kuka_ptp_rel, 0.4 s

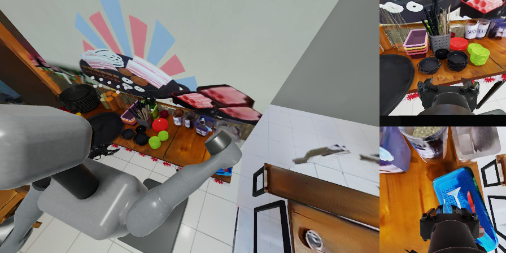R joints 61 53 -144 77 155 -38 6, 543 -427 73, 13 -1 -99, -15 -99 -1, 25. L joints 116 -70 -72 -136 -24 34 31, 294 344 124, 78 -19 -59, -23 -97 0, 89. Camera 12 -367 1018, 58 20 -79, 33 -95 0

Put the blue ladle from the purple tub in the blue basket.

R: PTP_REL {A1 1.11, A2 0.26, A3 -0.65, A4 0.36, A5 -0.32, A6 -0.57, A7 -0.54}
R: GRIP(26.2)
